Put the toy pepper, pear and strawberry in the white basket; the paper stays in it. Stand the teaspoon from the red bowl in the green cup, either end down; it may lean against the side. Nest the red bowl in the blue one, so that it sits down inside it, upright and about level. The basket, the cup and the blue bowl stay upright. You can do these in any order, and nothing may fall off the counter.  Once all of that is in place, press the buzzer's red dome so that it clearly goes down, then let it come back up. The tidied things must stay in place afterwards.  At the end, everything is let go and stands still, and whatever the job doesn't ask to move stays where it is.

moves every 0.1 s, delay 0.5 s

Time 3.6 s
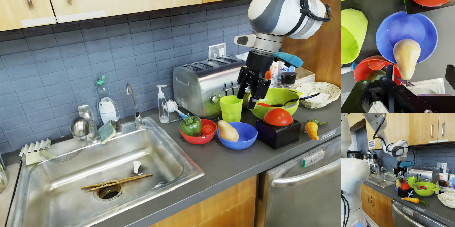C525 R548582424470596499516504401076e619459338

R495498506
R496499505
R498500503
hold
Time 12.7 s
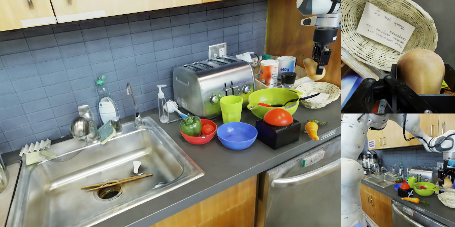C525 R639584480496600501469500405067e618473370

R502520511
R502517510
R502515510
R502513509
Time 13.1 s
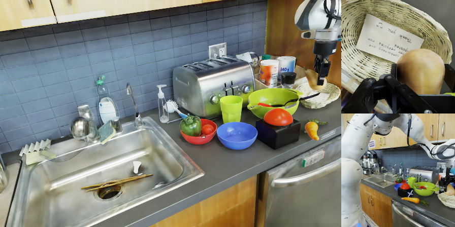C525 R643595481499600500466500406067e617478376

R502511509
R502510509
R502509509
R502509509
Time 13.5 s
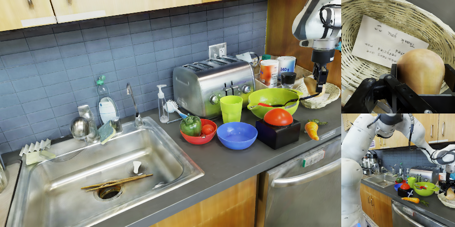C525 R643602482500600499465499406067e616482380

R502508509
R502505508
R502502508
R501500508
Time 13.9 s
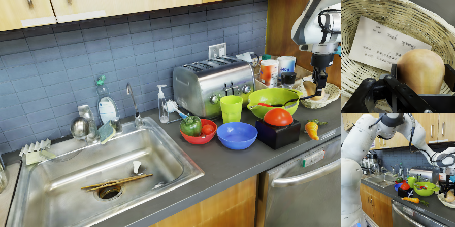C525 R643606482500600499465499406067e616483382

R501499508
R501499508
R501500507
R501501504
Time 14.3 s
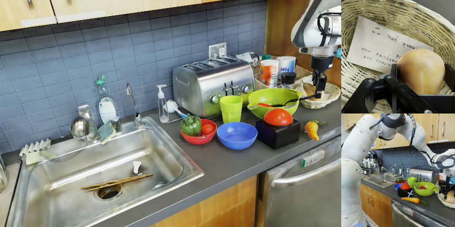C525 R643609482500600499465499406067e616485383

hold
hold
hold
R499499498
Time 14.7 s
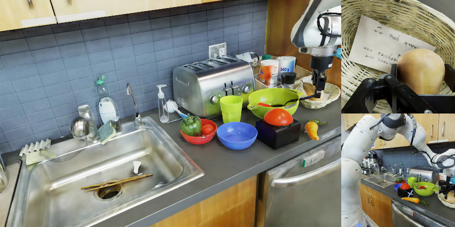C525 R643608484500600500465500406067e616485383

R499498498
R499499498
R500499498
hold
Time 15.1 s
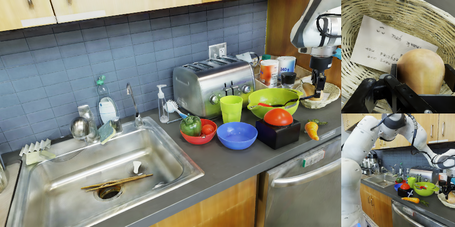C525 R644609485500600500465500406067e616486384

hold
hold
hold
hold
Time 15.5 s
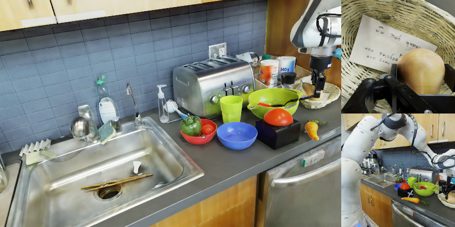C525 R643609485500600500465500406067e616486384

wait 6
R500499499500500500514
R500498499500500500509
R500498499500500500509
hold
hold
hold
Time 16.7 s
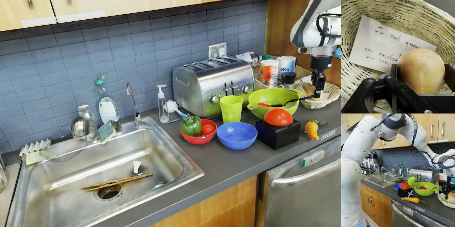C525 R643609484500600500465500406067e616486384

hold
hold
hold
R501486499
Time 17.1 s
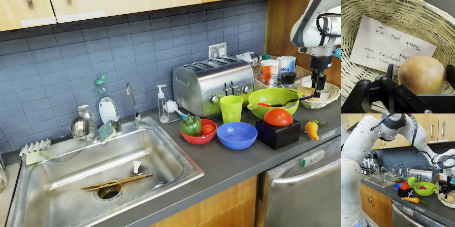C525 R643609485500600500464500407075e616486384

R501472499
R499451499501505500500
R496436499502510500500
R482433494502515501511
R468437488502518501511
R457455483502518501510
R452473479502517500500
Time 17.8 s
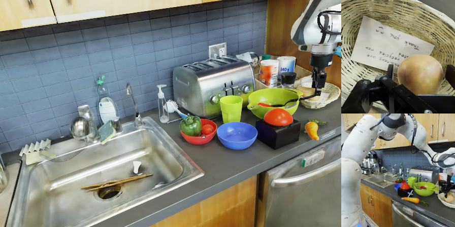C525 R644605484500600499464499407075e616484382

R453486478502516500500
R455495478502515500500
R457499481503515500500
R459500483504515500500
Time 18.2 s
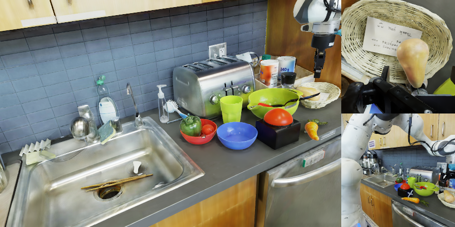C525 R639585484499600502450501413087e617476374

R458501483504515500500
R457501483504515500500
R458500483504515500500
R457500484504515500500
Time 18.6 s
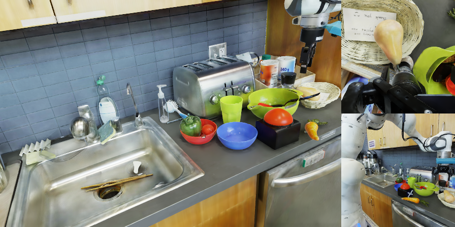C525 R623579478498600502435501424087e615470365

R456500484504515501500
R457500485505515501500
R456500484505515501500
R455500484505515501500
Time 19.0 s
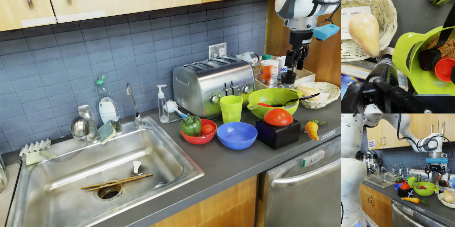C525 R611579473498600504425501434087e613468361

R455500484504514501500
R455500484504514501500
R454500485504515501500
R455501485504515501500
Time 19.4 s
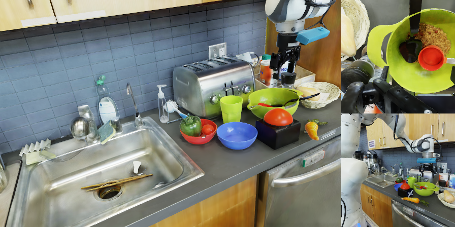C525 R598579469499600506415502447087e612466356

R454501485504515501500
R454501485504515501500
R455501486504514501500
R454501486504514501500
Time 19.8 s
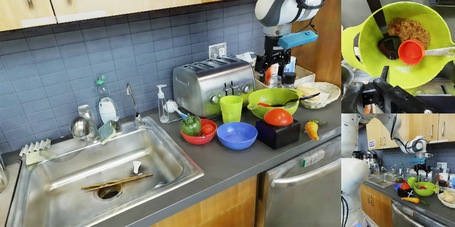C525 R584579464500600508408503461087e611465353

R454501486504515501500
R455501487504515501500
R454501487504515501500
R452501489504514501500
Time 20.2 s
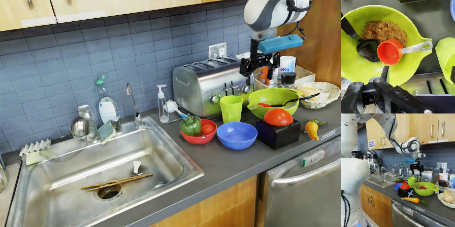C525 R571579459501599510403503476087e608464351

R452502490504514501500
R451503492504514501500
R450505493504515500500
R451506495504515499500
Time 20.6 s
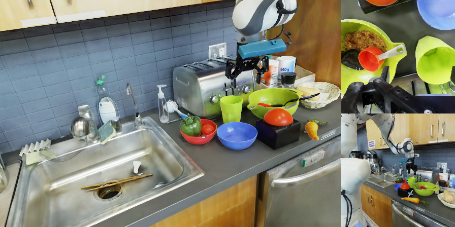C525 R556579453502599512400503493087e605465349

R450508495504515499500
R449509494503515499500
R450510494503514498500
R450510493502514498500
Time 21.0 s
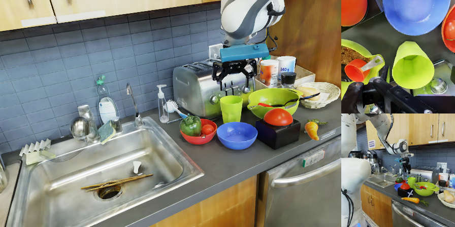C525 R545578447502599514400501507087e603465347

R449511494502514498500
R452511494502513498500
R462510498502509498500
R466510499502505498500
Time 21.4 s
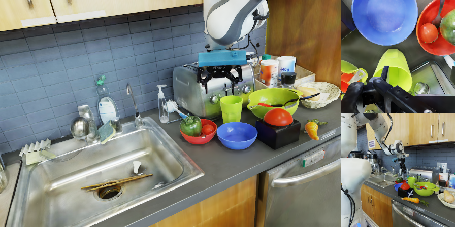C525 R531579443502599516403499522087e597467347

R470509500
R472509499
R474508499
R476508499
